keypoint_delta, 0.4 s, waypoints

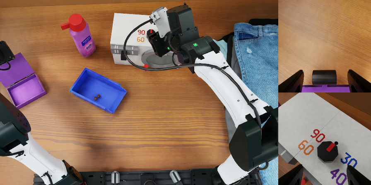R 57 678 433, -39 69 61, 83 -3 56, 50. L -508 775 411, -29 84 46, 85 0 53, 51. Camera 894, 0 95 33, 100 0 0

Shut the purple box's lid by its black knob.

R501496526487506471484510489 L500500500504500502496500498
